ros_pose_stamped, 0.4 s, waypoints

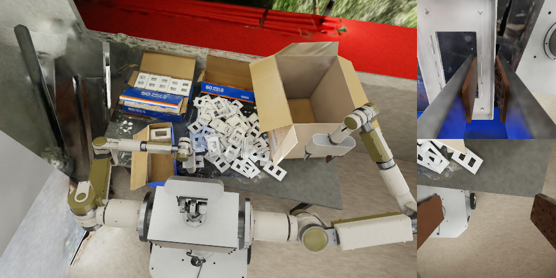R 310 -475 395, 1 -1 -100, -1 -100 1, 84. L 354 68 70, 1 -8 -100, -99 -15 1, 15. Camera -148 -43 1386, 45 3 -89, 8 -100 1
right_pose: {position: {x: 0.3097, y: -0.4749, z: 0.3948}, orientation: {x: 1.000, y: -0.003, z: 0.005, w: 0.005}}
right_gripper: {position: 0.0840}
left_pose: {position: {x: 0.3542, y: 0.0684, z: 0.0698}, orientation: {x: 0.758, y: -0.651, z: 0.030, w: 0.030}}
left_gripper: {position: 0.0154}

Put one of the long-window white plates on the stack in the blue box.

left_pose: {position: {x: 0.3981, y: 0.1232, z: 0.1374}, orientation: {x: 0.754, y: -0.655, z: 0.031, w: 0.027}}
left_gripper: {position: 0.0000}
